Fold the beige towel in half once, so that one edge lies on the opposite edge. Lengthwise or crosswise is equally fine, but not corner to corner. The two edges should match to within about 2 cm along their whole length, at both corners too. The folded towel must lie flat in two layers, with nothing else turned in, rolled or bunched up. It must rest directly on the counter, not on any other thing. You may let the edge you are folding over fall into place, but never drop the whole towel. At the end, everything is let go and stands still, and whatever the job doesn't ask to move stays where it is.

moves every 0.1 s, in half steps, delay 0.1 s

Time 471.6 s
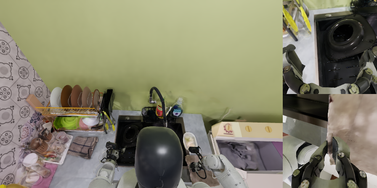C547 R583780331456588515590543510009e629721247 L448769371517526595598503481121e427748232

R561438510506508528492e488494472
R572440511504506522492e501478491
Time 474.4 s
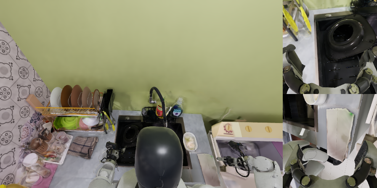C547 R630762339449577539584554503119e630712245 L448769371517526595598503481121e427748232

R494488506e495518498
R499496504
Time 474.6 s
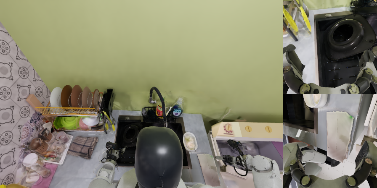C547 R630761340450577540585553505119e630713244 L448769371517526595598503481121e427748232

R501498502
hold
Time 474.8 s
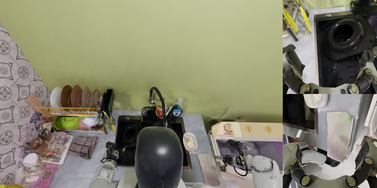C547 R630761340450577540585553505119e629714244 L448769371517526595598503481121e427748232

hold
hold
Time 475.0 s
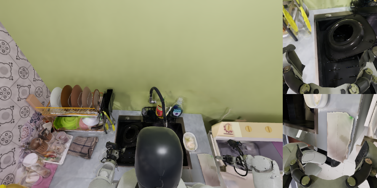C547 R630761340450577540585553505119e629714244 L448769371517526595598503481121e427748232

hold
hold
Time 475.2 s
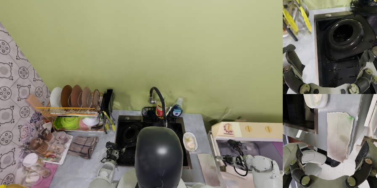C547 R630761340450577540585552505119e629714244 L448769371517526595598503481121e427748232

hold
hold
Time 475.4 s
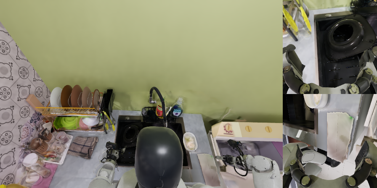C547 R630761340450577540585552505119e629714244 L448769371517526595598503481121e427748232

hold
hold
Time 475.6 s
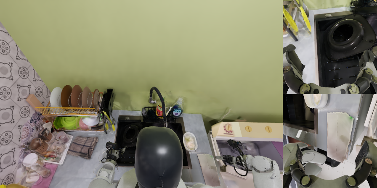C547 R630761340450577540585552505119e629714244 L448769371517526595598503481121e427748232

hold
hold
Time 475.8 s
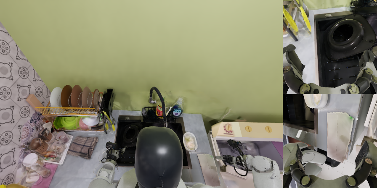C547 R630761340450577540585552505119e629714244 L448769371517526595598503481121e427748232

done
